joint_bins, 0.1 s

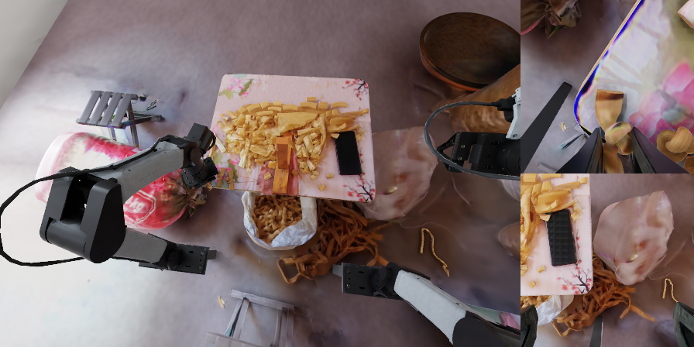R joints -14 76 99 -85 -6 -11, 271 -356 323, 49 -1 -87, -1 -100 1, 98. L joints -13 96 51 -46 0 -48, 253 249 16, -2 0 -100, 57 -82 -1, 22. Camera 55 5 731, 32 9 -94, 11 -99 -5

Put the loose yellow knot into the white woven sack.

128 128 128 128 128 128 255 128 128 128 128 128 128 41
